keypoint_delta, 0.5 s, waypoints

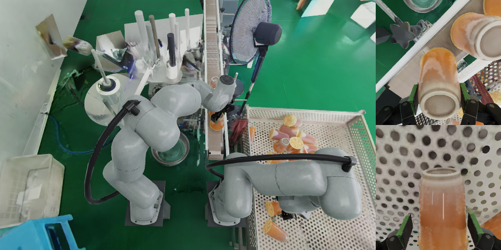R 531 1329 111, -14 99 -1, 11 1 -99, 88. L 175 1056 586, 1 100 -1, 68 0 73, 65. Camera 1178, -1 89 45, 100 1 0

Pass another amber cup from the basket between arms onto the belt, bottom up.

R506520497504501458495499538 L498533498483500488512500519
